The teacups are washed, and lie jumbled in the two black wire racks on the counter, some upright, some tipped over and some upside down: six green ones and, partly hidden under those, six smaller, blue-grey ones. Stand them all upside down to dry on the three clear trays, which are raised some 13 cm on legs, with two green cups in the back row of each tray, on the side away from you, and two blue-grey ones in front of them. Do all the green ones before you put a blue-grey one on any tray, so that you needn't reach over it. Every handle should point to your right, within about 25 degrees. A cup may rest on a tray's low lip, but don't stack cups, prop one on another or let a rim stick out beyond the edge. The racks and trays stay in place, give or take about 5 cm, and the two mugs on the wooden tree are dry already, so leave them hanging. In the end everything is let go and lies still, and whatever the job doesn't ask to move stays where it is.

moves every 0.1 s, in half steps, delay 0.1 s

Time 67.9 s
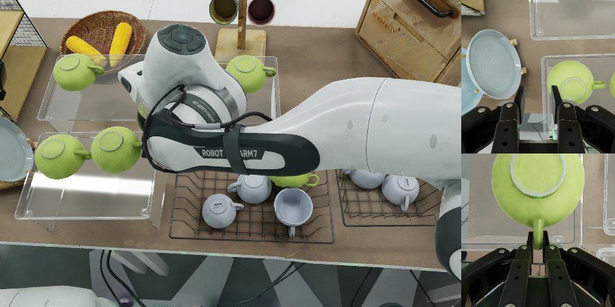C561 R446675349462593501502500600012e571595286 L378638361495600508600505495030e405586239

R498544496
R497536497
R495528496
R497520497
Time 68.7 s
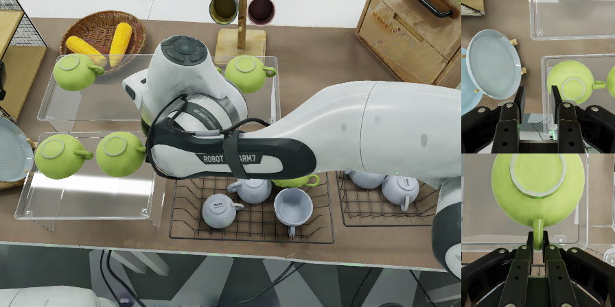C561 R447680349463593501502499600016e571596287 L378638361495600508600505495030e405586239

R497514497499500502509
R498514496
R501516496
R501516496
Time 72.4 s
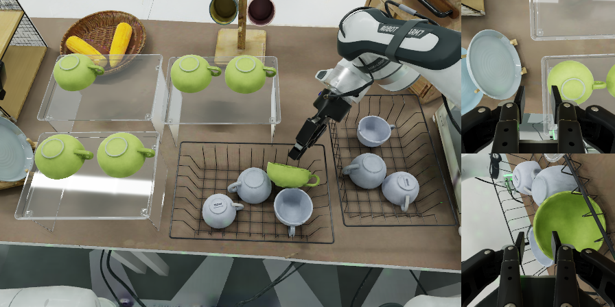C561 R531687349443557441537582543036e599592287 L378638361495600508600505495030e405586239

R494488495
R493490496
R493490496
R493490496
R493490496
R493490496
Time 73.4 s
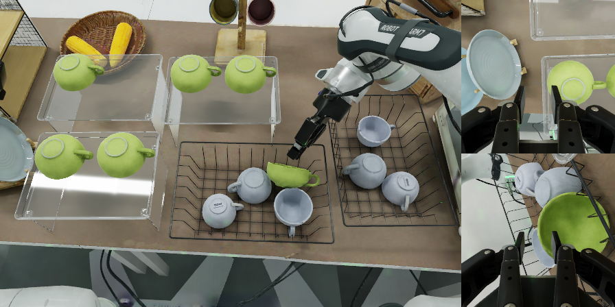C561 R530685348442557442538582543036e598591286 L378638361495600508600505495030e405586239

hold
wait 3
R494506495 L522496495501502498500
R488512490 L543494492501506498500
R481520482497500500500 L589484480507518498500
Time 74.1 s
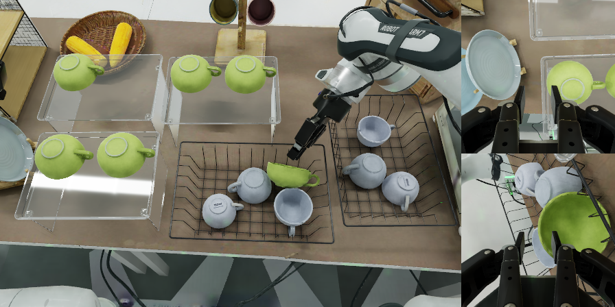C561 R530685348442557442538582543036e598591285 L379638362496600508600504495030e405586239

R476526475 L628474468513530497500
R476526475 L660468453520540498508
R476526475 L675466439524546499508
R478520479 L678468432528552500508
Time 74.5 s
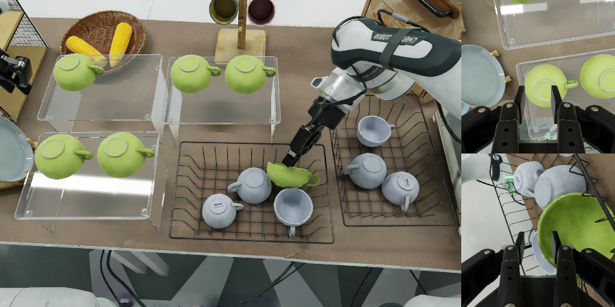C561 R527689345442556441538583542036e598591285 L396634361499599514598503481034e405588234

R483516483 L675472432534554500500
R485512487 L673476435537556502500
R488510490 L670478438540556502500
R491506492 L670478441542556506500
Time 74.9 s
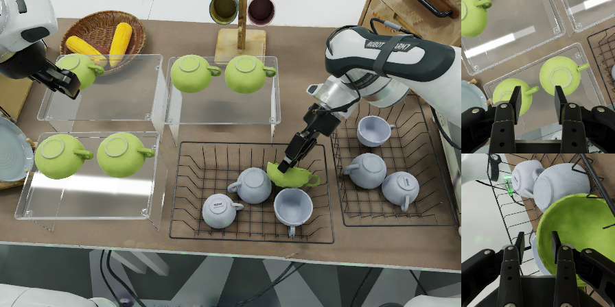C561 R525691342442556441538583541036e597591285 L424626354505596528589508455038e402594221

R494504495 L668478444543556507500
R494500498503496503464 L668478447546556510500
R497498500503496503464 L667480448548556511500
R497498500503496503465 L667480451548556514500
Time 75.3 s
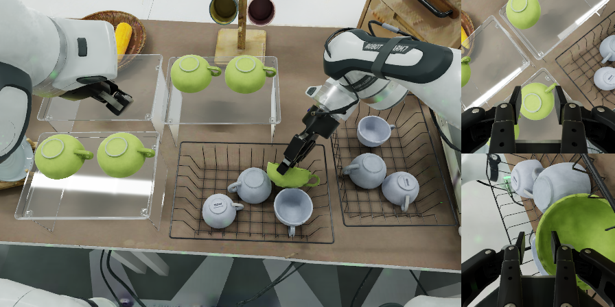C561 R524692342442556441539583540026e597591285 L451620347512588546572524435038e396600213

R497498500503496503482 L666480453548554517500
R497498497503496503491 L666480455549552519500
R498500496502494501491 L667480461551550524500
R498486496502494501491 L666482468552548528500
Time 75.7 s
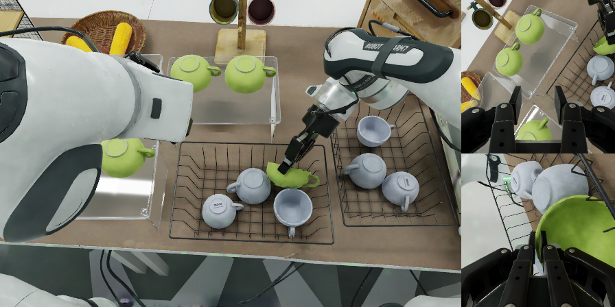C561 R524692342441556442539583541008e597591285 L478615340521576561550545426038e393602210

R498472496 L669484474553546530500
R498440496 L676488482551542532500
R498410496 L681488488550540534500
R498368506493508505491 L678496507544534531500
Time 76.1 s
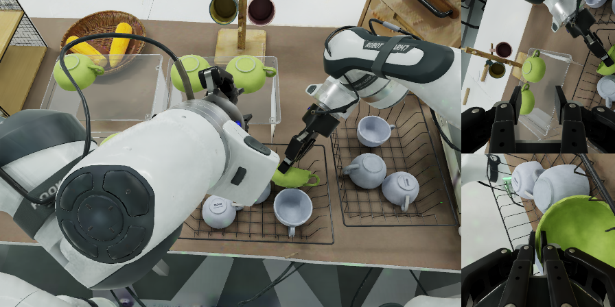C561 R524690342442557442539582542008e596590283 L504613334527562574524570433038e398600212

R500338516483522504491 L674504524538528526500
R506318536470542509491 L631518548524518518500
R512310554459556513491 L592528565512508507500
R515310570448562519491 L554524560504504501500
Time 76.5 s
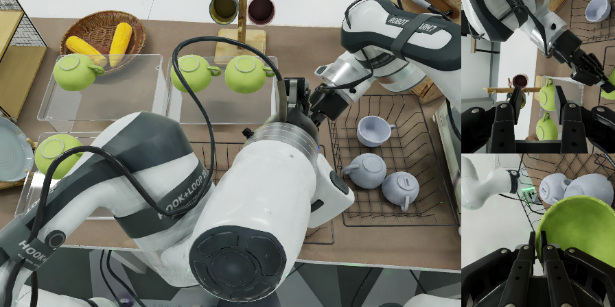C561 R522670345432551447541586530008e594587276 L526615337530552580505583444038e410596218

R516314578441566524491 L534518546
R514318587432564529491 L522508523
R514322590428562534491 L516500506
R514338587428552534491 L513496497505498497500
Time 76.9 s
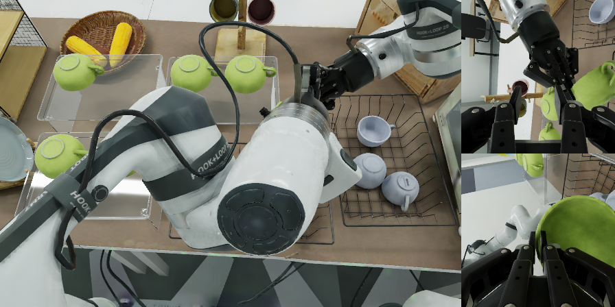C561 R523645358411529465534593490008e594585270 L531618344531553579503582444038e416592224

R515354582430544535491 L509494495507498498500
R513392563443530528492 L507496495507498498500
R512422546457520521491 L505496497506498499500
R508454525473508514492 L505496497504498498500
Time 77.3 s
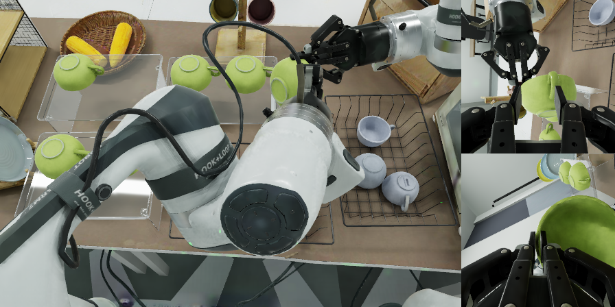C561 R525626370402506483513589456008e595585269 L531618344531553579503583444038e416592225

R507472514482504509492 L504496498504498498500
R506482505488500505492 L503498497
R506484505492500504492 L503498497
R506484505495500503492 L503498497
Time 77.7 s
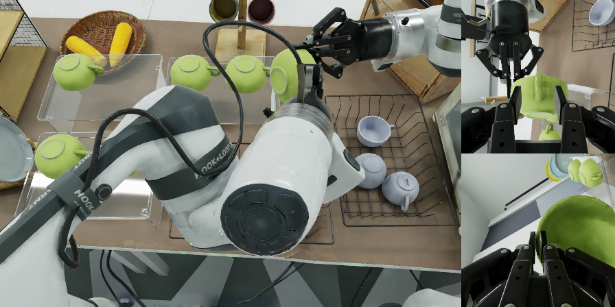C561 R525624372401501486508586449008e595585269 L532618344531553579503583444038e416592225

R506484505495500503492 L503498497
R506484505495500503492 L503498497
R507484504495500503492 L503498497
R507484504495500503492 L503498497
R507484504495500503492 L503498497
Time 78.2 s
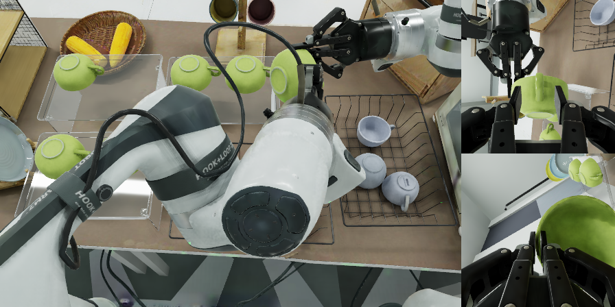C561 R525623372401501486508586449008e595585269 L532618344531552580504583444038e416592225

R507484504495498503492
R506484502495498503492
R506486502
R504486501
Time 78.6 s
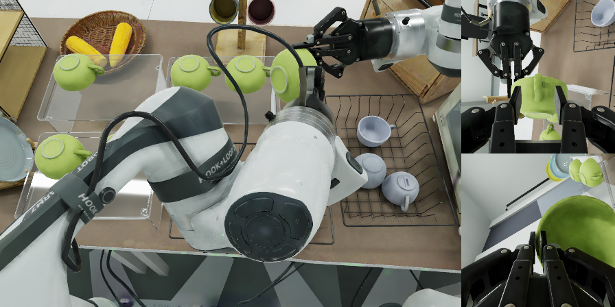C561 R525623373401501486508585448008e595585269 L532618344531551580504583445038e416592225

R504486501
R504486501
R504486501
R504486501
R504486501
R504488501
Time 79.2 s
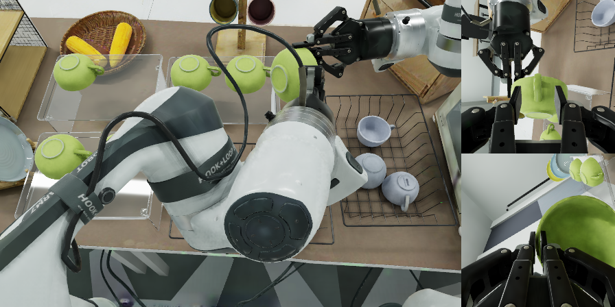C561 R525623373401501487508585447008e595585269 L532618344531551580504584445038e416592224

R502490501
R502494501
R500496500
hold
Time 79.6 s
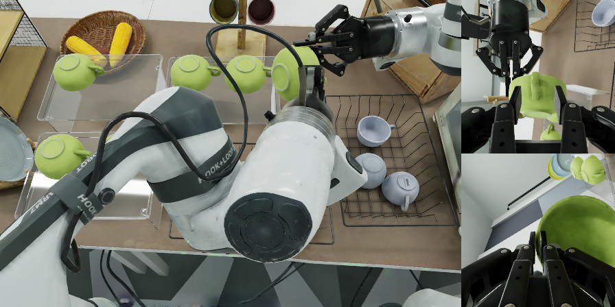C561 R525622372401500486507584447008e595585269 L532617344531551580505584445038e416592224

hold
L500500503
L499498504496500502500
L503502515493500502500
L508506525490500502500
L514512537487502503500
L519518546486502504500
L523524547489504504500
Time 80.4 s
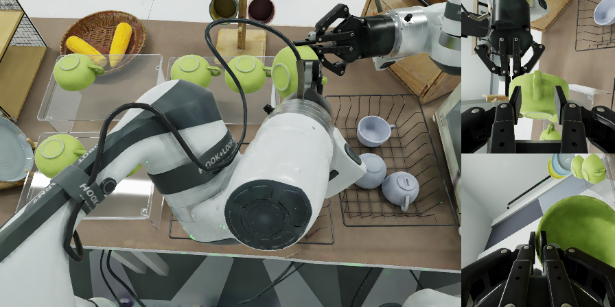C561 R526621372401500486507584447008e595585269 L532618347530552580506583444038e417592226

L526526544491504505500
L526522534495504503500
L525516526496504502500
L523510516
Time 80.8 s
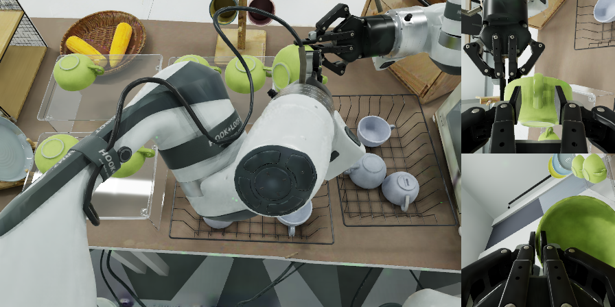C561 R526621373401499485507584447008e596585270 L533622353529555578504581441038e420590232

L518506510
L515502507
L512500505
L512500505498502499462
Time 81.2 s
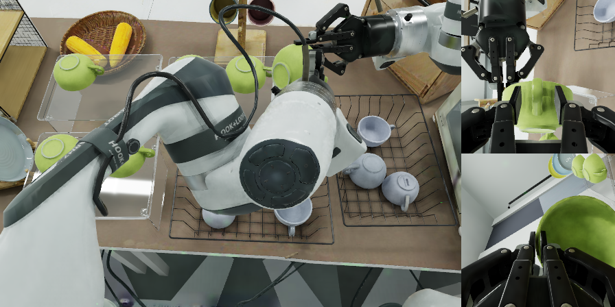C561 R526621373401499485507584447008e596585270 L534623354529555578504581441038e421589234

L513500503497502500462
L513500503497502500462
L510500503497502500478
L510500503497502500489
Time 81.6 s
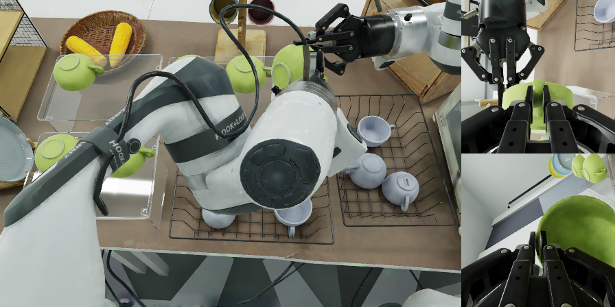C561 R526621373401499485507584447008e596585270 L534623354529555578503581441012e421589234

L510500503497502500489
L510500503497502500489
L510500503
L510500503
L510502503
L509502502
R496502499 L507502501
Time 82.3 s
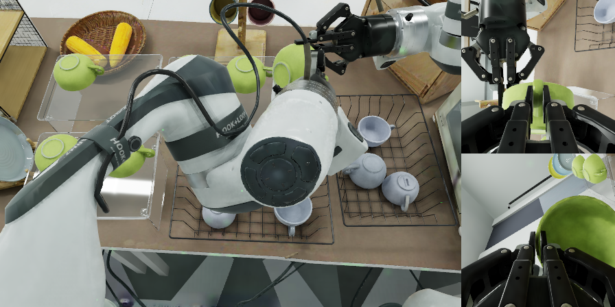C561 R526621373401499486507584447008e596585270 L535622355530555578503581441012e421589235

R494502498 L506502499
R494502498 L506502499
R494502498 L506502499
R494502498 L506502499
R494502498 L506502499
R494502498 L506502499
R494502498 L506502499
R494502498 L506502499
R494502498 L506502499
R494502498500500500522 L506502499
R494502498500500500522 L506502499
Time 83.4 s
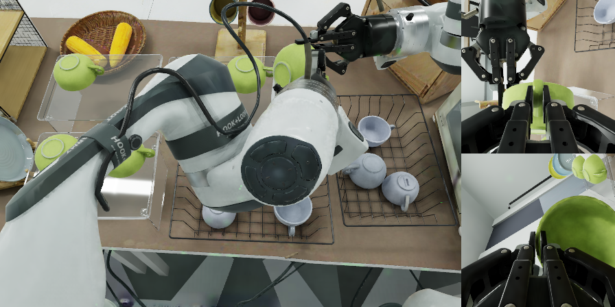C561 R526621373401499486507584447008e596585270 L535622355530555578503581441012e421589235

R494502498500500500522 L506502499
R496502499500500500511
L500492500
R503504503 L498490499
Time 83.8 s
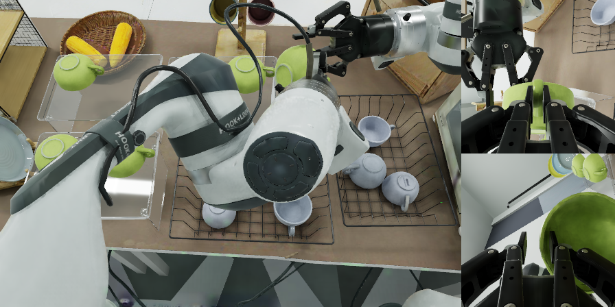C561 R525621372401499485507584447030e596585270 L536624355530557577503580440012e421588237

R503504503 L496492499
R503504503 L494494498
R503504503 L494496498
R503504503 L494496498
R503504503 L494496498
R503504503 L494496498
R503504503 L493496499
R519504505 L493498499
R533504507 L491498498
R562504510 L477498497
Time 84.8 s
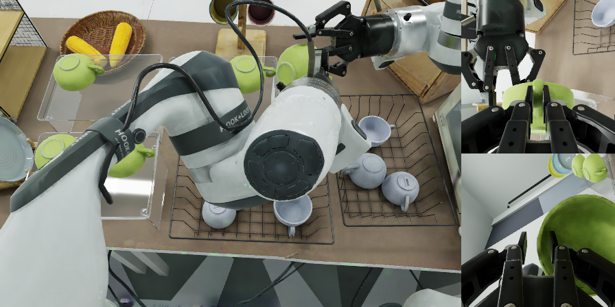C561 R526621373401499485507584447030e596585270 L536623355531556577503580440012e421588237

R588504510 L464498494
R614524503482500480500 L417506504494494511490
R632542497465500461500 L372516514488490521490
R625572481448506434540 L336532539476484535490
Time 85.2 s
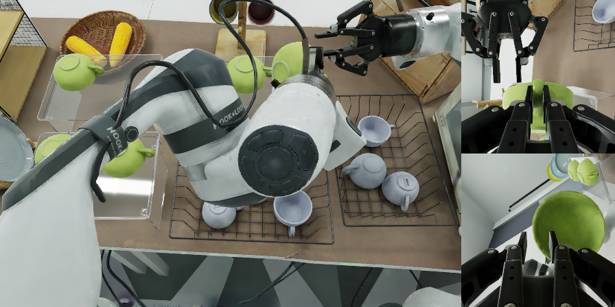C561 R538624374401503488510582443030e598585270 L532623356528558576502579439012e420588237

R612590468438512415540 L320544559469480544490
R591602456439522401540 L322556574461480551490
R579608454444532392540 L333560583454480553490
R571610452454542387530 L351564593448480553490
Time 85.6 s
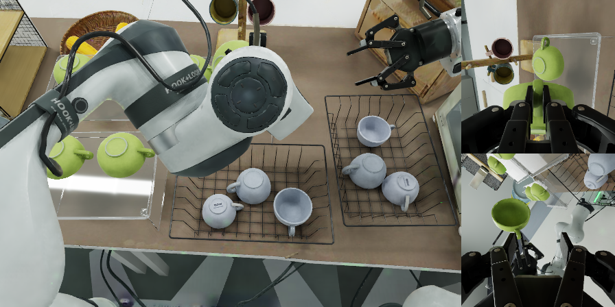C561 R556638370409538486533552421064e598584266 L505629366504572569495570428012e416587240

R569614448460550384517 L360564605446480554490
R565624443469558384500 L365566614444480552490
R568634437475564386500 L369568618442480551490
R573646430484572391500 L375572620442480548490
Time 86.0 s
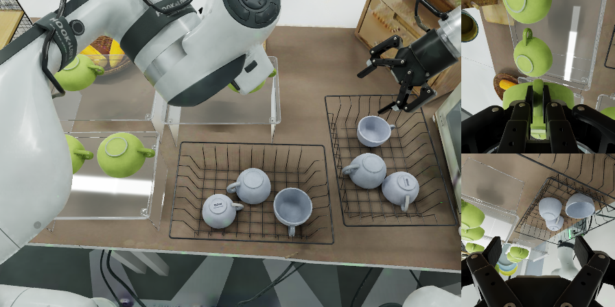C561 R567655365440580490531512406087e588583255 L480638381472583548490548413012e419585258

R582656425490578396500 L379574618443482544490
R587662426497576412500 L383578616444484540490
R591666427503572424500 L385582615447484536490
R576644446505550450500 L388590607452488530490
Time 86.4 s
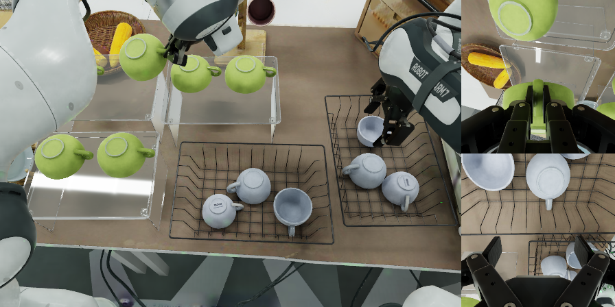C561 R575677357482598497496496400087e575584243 L457649398447582522494523403012e421590287

R556622463505528468500 L393596601456490526490
R538584482504512483500 L438598566467496515490
R526556493503504490500 L477592531478502508490
R516530500502500494500 L509566502486506504490
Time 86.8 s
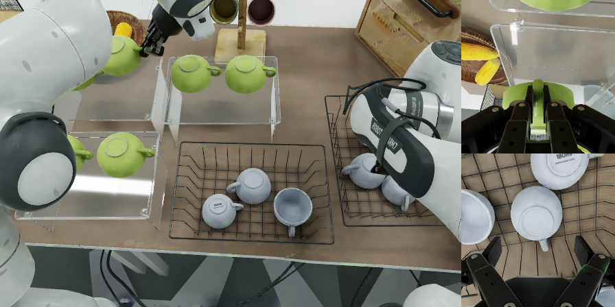C561 R581694351498600500479499402087e568587240 L440665414437578503501505400012e421601309

R509516502 L519538490492508504490
R506510502 L519510490496508502490
R506508502 L513498490499506502490
R504508501 L510496490499506502490
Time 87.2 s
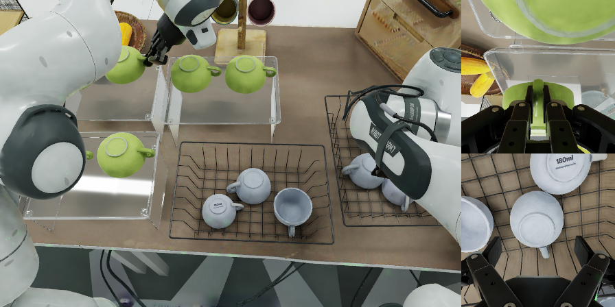C561 R582696351499600500478500402087e568587240 L440672414437577500500501400012e422605314

R504508501 L508496491499506502490
R504508501 L508496491499506502490
R504508501 L508496491499506502490
R504508501 L508496491499506502490
R504506501 L508496491499506502490
R504504501 L506496492
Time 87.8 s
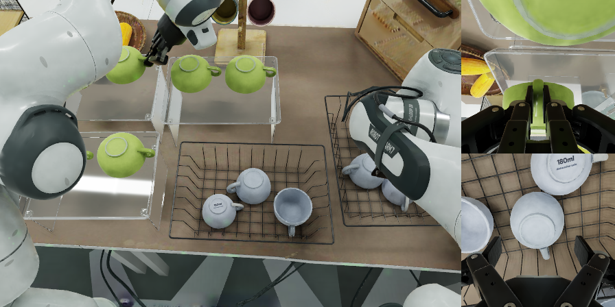C561 R583697351499600501478501402087e568587240 L441672414437577500500501400012e422605314

L504496493
L499496494
L495496493
L494498495
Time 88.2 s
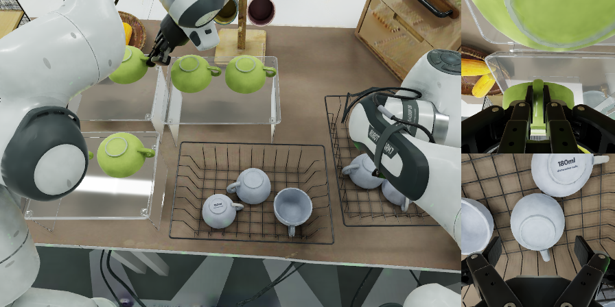C561 R583697351500600501479501402087e568586240 L442672414436577501499501400012e423605313

L495498493
L495498493
L497498495
L497498495
L497498495
L497498495
L497498495
L497498495
L498500493
L498500493
L499502494
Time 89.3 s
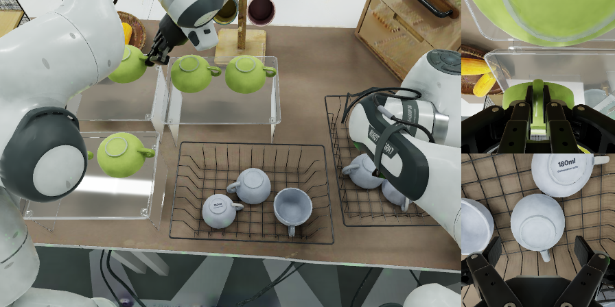C561 R583698351500600501479501402087e568586241 L441672414436577502498500400012e423604313

L501502496
L500504497
L501504498
L501504498
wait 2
R499510502 L503512497
R499522502497500500500 L503522497
R500536500 L503532497
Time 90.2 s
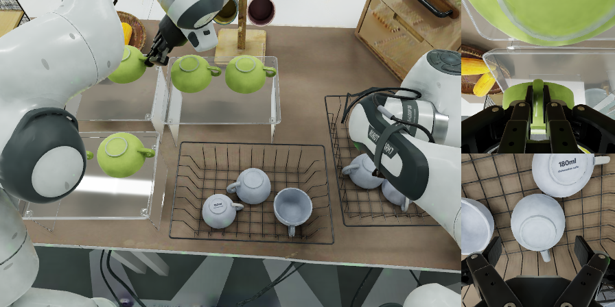C561 R583698351500600501479501402087e568586241 L441672413436576502497500400012e423604312

R500548500496500499500 L501538498500500500490
R501550498 L501536498
R500550497 L501532498
R500540497 L503524500
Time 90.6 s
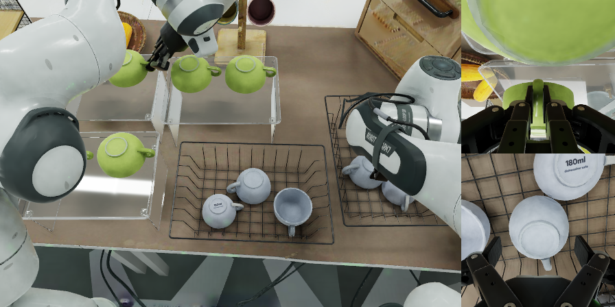C561 R583703352500600499482499402087e571585245 L441676413435576502495499400012e422604312

R498532496 L503518500504494498490
R498526496500506500500 L504512501504494498490
R498522496500506500500 L504508501504494498490
R499516494498506499500 L504508501504494498519
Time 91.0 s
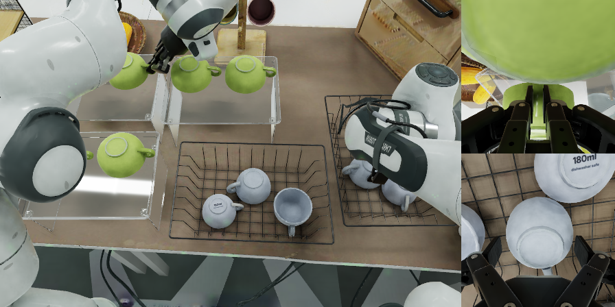C561 R583708352500600499482499402087e573585248 L441678413435576503495499400012e422604312

R501512496498506499500 L504506501504494498519
R501508496500508497500 L504506501503494500519
R500504497500508497500 L504508501503494500510
R501504496500506497500 L504508501
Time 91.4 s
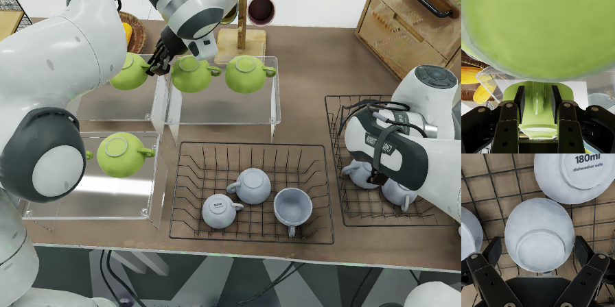C561 R583709352499600499482499402087e574584249 L441678413435576503495500400031e422604312

R499504494500506497500 L504508501
R501504496500506497500 L504508501
R501504496500506497500 L506508499
R501502496501506498500 L506508499
R501502496501508498500 L506508499
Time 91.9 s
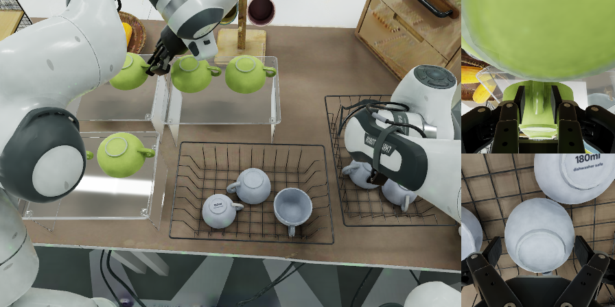C561 R583709352500600499483499402087e574584249 L441678413435576503496500400031e422604312

R499504494500508500500 L504508501
R499502494498508499460 L504508501
R499500494498508499460 L504508501
R499500494498506499460 L511496499
